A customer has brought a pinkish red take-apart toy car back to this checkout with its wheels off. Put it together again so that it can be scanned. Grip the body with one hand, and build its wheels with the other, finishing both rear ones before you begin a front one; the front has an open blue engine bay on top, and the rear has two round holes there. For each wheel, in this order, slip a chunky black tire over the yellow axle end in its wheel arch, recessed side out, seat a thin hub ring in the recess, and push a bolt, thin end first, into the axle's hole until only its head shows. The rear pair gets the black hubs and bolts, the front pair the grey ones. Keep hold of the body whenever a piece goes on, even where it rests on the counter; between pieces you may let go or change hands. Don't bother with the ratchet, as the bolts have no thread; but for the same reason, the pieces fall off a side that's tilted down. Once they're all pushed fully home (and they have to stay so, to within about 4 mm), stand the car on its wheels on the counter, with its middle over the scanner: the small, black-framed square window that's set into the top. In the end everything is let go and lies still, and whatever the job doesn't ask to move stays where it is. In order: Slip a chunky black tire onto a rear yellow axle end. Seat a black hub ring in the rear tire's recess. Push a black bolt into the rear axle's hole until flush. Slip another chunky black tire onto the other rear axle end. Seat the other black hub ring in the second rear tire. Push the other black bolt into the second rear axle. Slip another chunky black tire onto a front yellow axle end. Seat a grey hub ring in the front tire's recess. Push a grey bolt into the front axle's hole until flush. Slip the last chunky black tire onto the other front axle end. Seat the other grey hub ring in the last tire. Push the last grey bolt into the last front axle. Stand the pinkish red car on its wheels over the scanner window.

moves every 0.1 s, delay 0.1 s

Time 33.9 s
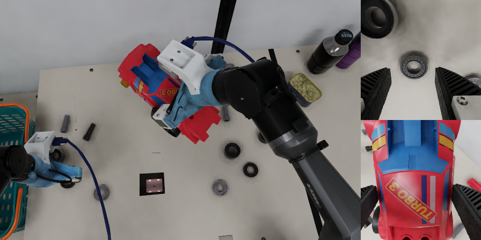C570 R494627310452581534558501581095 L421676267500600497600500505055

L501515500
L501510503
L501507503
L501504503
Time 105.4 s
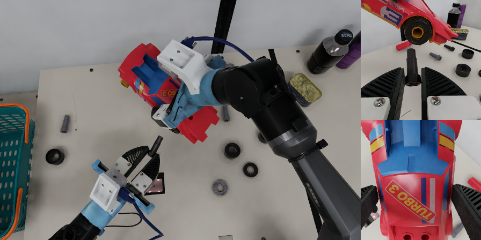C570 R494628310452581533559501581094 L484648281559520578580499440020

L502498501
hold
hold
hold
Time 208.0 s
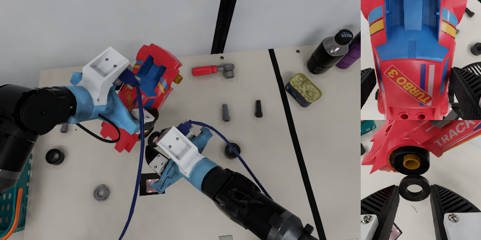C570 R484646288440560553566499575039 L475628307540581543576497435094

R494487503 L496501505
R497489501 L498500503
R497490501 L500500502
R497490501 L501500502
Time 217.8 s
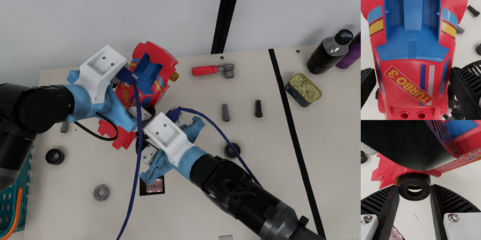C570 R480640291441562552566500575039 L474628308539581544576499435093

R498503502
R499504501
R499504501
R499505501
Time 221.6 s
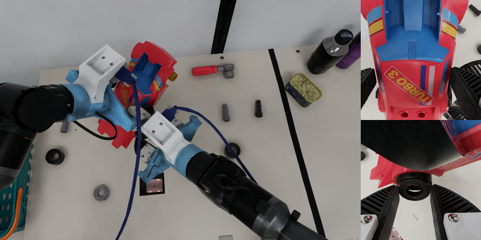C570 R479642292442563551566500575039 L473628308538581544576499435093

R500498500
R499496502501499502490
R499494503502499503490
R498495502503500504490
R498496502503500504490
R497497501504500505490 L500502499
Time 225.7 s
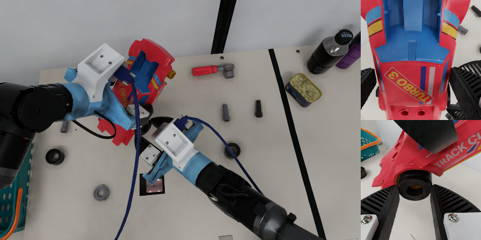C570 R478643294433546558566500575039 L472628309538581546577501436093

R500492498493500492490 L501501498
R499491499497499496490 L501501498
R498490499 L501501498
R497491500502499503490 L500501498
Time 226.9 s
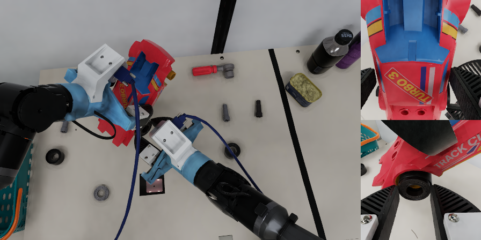C570 R478643293432544559566501575039 L472628309537581545576501435093

R497495502509499510490
R497494502507499507490
R497494502504499504490
R498495501503499502490
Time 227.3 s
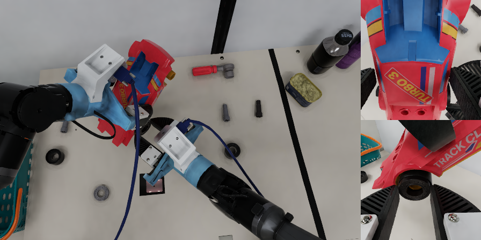C570 R478643294429536561566501575039 L472628309537581545576501436093

R498494501
R498495501
R498495501
R498495501
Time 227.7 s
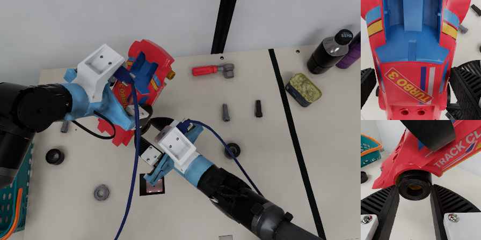C570 R478643294429535561565501576039 L472628309537581545576501436093

R498495501
R498495501
R498495501
R498495501
R498495501
R498495501
R501495498
R505495495500500501490
R509496493497500497490
R511497490494500493490
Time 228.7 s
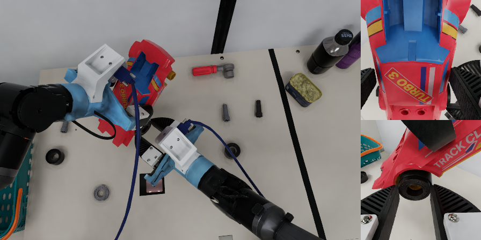C570 R479643293429536561565501576039 L473628308538581544576499435093

R514499489488500487490
R516501488484500481490 L496500504
R517502490484500481490 L494500505
R516504489485499482490 L492500506503500502490
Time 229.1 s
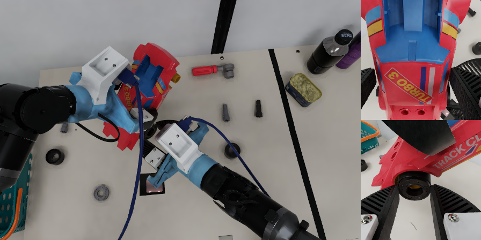C570 R483642291438554557567499575039 L476628307541581542576496435093

R504503489488498489490 L490500507503500503490
R495501492492498494490 L489500508503499503490
R495503495496499496490 L489500508503499503490
R498505495497499497490 L491500507503499503490
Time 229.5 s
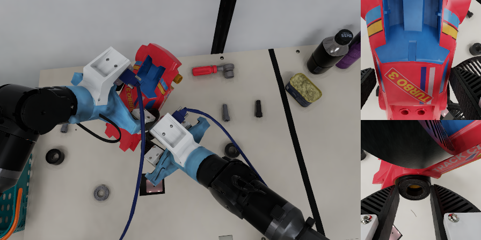C570 R482641291441563551566500575039 L476628306541581542576496435093

R500504494498499498490 L493500506502500502490
R502504494498499498490 L496500505
R502504494498499498490 L498500503
R502504494498499498490 L500499502
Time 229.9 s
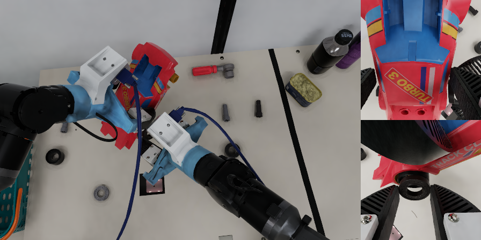C570 R482641291441563551566501575039 L474628307539581543575498434093

R502504494498499498490 L501499502
R501503495 L501500502
R501501497
hold
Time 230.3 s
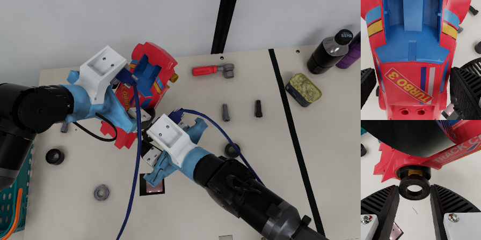C570 R482642289442565549565500576039 L474628307539581543575498434093

hold
hold
hold
hold
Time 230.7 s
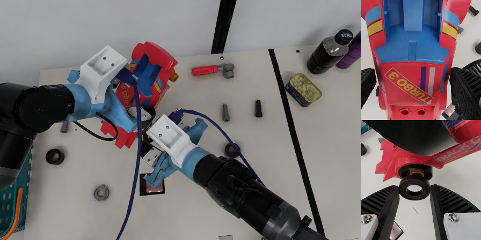C570 R482642289442565549565500576039 L474628308539581543575498434093

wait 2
R500501501
R499502502
R499503503500501499490
R499504504
R499504505
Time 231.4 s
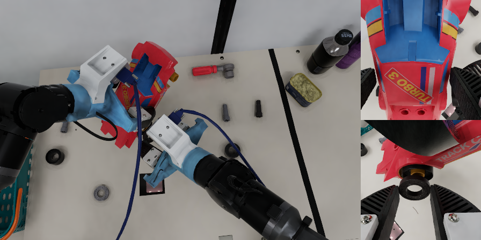C570 R482642289442565550565501576039 L474628308539581543575498434093

R498505505
R497504505
R497503505
R497501506
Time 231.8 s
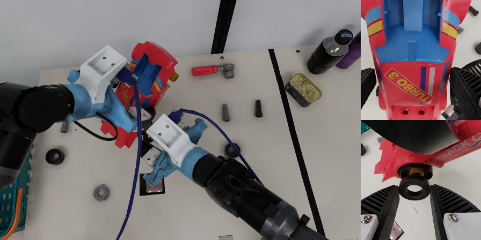C570 R482643290443565549566501575039 L474628308539581543575498434093

R497501506
R496500505
R496501505
R497500505
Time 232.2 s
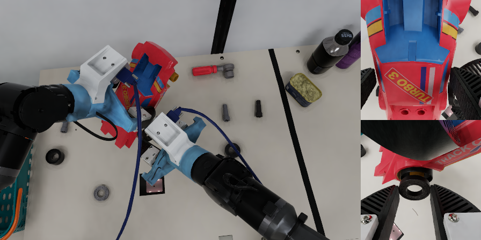C570 R481642291442565550566501575039 L474628308539581543575498434093

R498501504
R498501504
R498501503
R498502503
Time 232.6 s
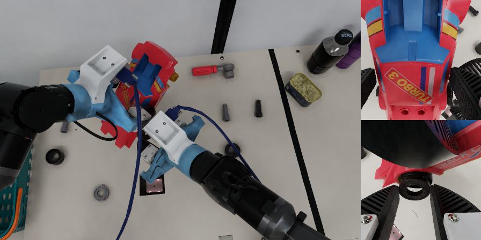C570 R481642291442565550566501576039 L474628308539581543576499434093

R498501503
R499501504
R499502504
R499502504
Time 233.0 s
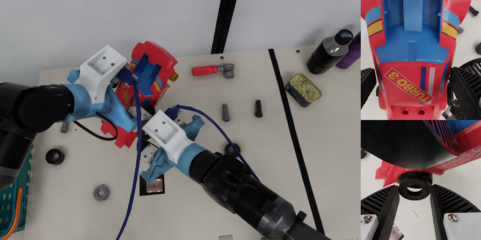C570 R481641291442565549566501576039 L474628308539581543576499434093

R499502503
R499501503
R499501502
hold
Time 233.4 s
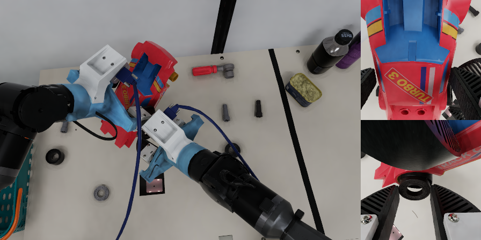C570 R480642291443565549565500576039 L474628308539581544576499435093

hold
hold
hold
R500498503501501502490
R499497505502502503490
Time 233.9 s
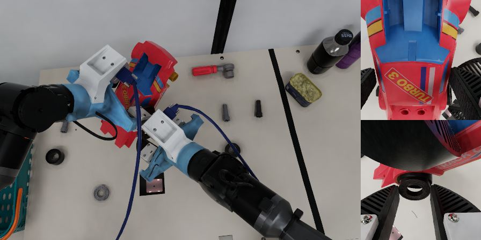C570 R480642292443565550566500576039 L474628308539581544576499435093

R499497504503502503490
R499500502503501503490
R499501501503501504490
R498501500504500504490
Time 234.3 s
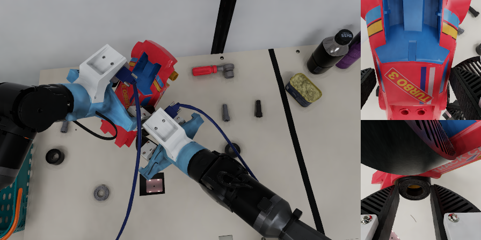C570 R480642293442562553567500574039 L474628308539581544576499435093

R499501500504500505490
R499501500504500505490
R500501500505500505490
R500501499505500505490
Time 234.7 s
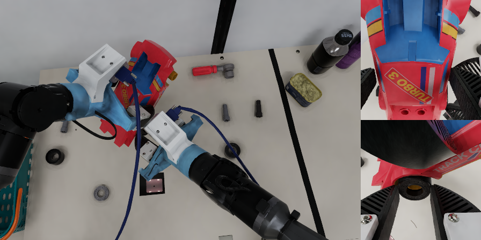C570 R479642294439557555567500574039 L473628309539581544576499435093

R500501499505500505490
R500501499504500505490 L501500498
R501500499504501504490 L501500498
R501500500505501504490 L501499498
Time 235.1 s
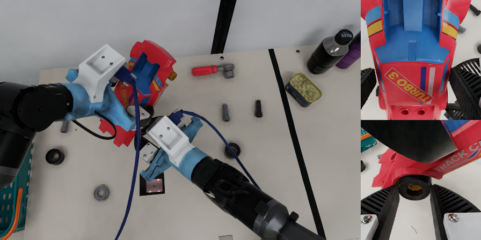C570 R478643294435551557566500575039 L473628309539581544576500435093

R501500500505501504490 L502499499
R501500500505501505490 L502499499
R502500501504501505490 L501499498
R502499502504500506490 L501499499
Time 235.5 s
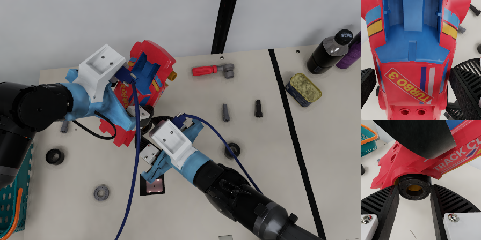C570 R479643294434545560567500574039 L473628309539581544576499435093

R501499502504500505490
R500499502504500505490
R500499502504500504490
R501498502504500504490
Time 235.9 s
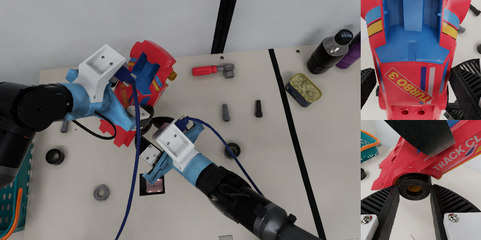C570 R478643294431540561567501575039 L473628309539581544576499435093

R501498501503500502490
R501499501
hold
hold
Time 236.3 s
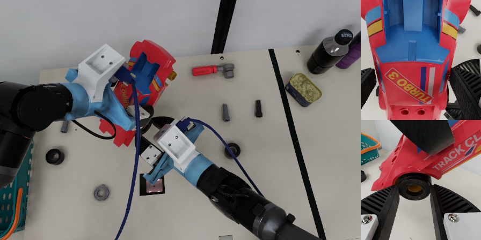C570 R478643294431538561566500575039 L473628309539581544576499435093

hold
hold
hold
hold
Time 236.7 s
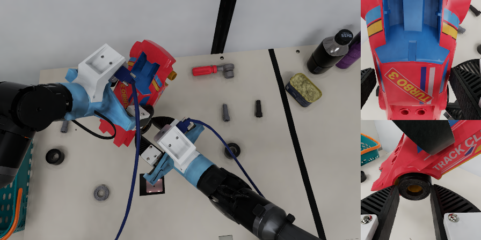C570 R478643294431537562566500575039 L473628309539581544576499435093

hold
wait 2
R500500502501500502490
R500500502502500503490
R500499502502500503490
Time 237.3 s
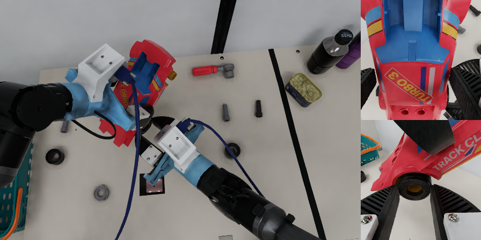C570 R478643294430535562566499575039 L473628309539581544576499435093

R500499502
R500499502500500501516
R500499502500500501516
R500500502499500501512
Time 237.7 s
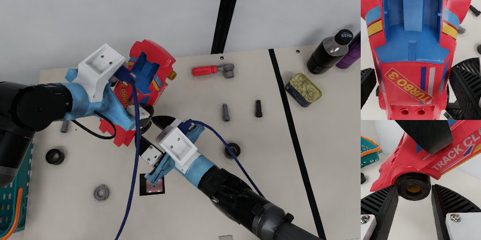C570 R479643295430534563567499575052 L473628309539581544576499435093

hold
hold
hold
hold
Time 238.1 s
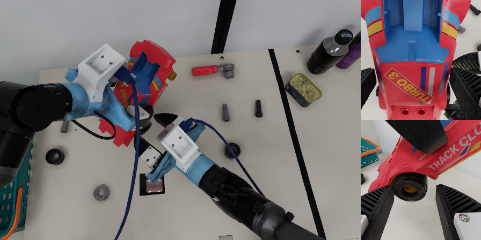C570 R479643295430534562566500575053 L473628308539581544576500434093

R502500496501500500500
R504502493502500501500
R508504490
R511505487502500502500
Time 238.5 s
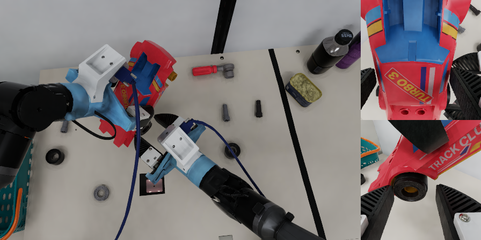C570 R479643294429532563566500575053 L474628308539581543576499434093

R511505488
R509504489502500501500 L496500503
R507502492 L493500504502499502490
R505502494 L493501505502499502490
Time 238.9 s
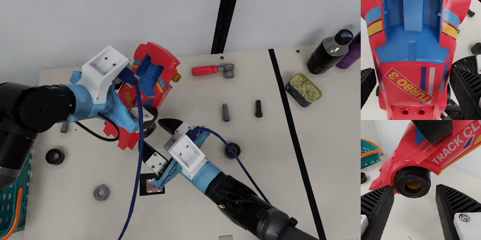C570 R482644292428529563566500575053 L475628307541581542575496434093

R501502498500501499474 L493501505502499502490
R497502502499501499474 L495500504
R494502505499500499484 L496500503
R493502508 L497500502
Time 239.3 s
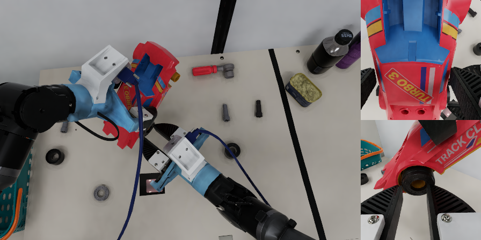C570 R480643292428528563566500575029 L475628308540581543576498435093

R495503507 L498500500
R497503506
R498503505 L501500498
R499504505 L502501497
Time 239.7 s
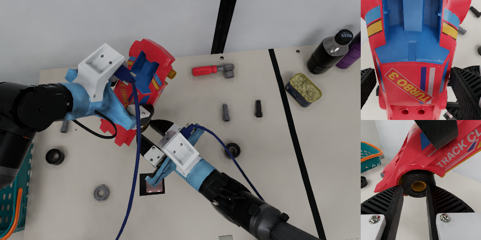C570 R478643294428528563566500575029 L473628309538581545577500436093

R499504504 L503501496
R500504503 L504501496
R501503503 L505501496
R502503502 L505501495
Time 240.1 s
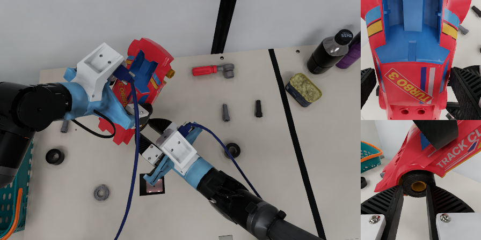C570 R477643294428528563566500575029 L472628310538581546577501436093

R505503500498501498500 L505500495
R507503498498501497500 L504501496
R512504494496501496500 L504501496
R516504491495501494500 L504500496
R518504490495501495500 L502500497
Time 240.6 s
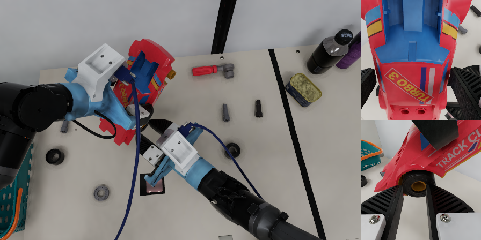C570 R478643293428531563566500575029 L473628309539581545576499435093

R517505490496501495500
R514505493497501496500 L496501502
R511506496497502497500 L494501504
R509506498498502497500 L493501505
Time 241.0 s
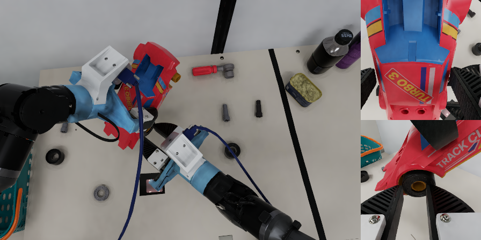C570 R481643291429534562566500575029 L475628307541581543575497434093

R508507498498501497500 L493500505
R508507498498501498500 L494500505
R508507498498501498500 L495500504
R507506499498501498500 L496500504
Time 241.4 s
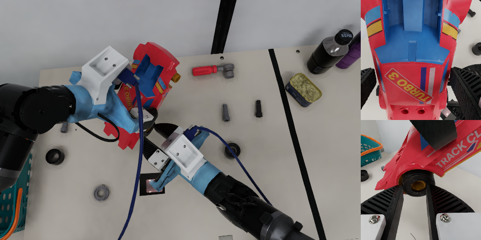C570 R481643291429534562566500575029 L475628307540581543576497435093

R505505500 L497500504
R503504500 L499499503
R501502500 L501499502
L502499501
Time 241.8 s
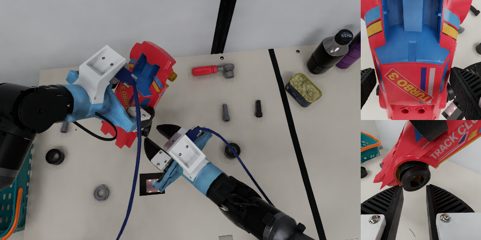C570 R483644291430536562566500575029 L473628308539581544576499435093

L503499501
R498499499 L503499501
R498499499 L502499501
R498499499
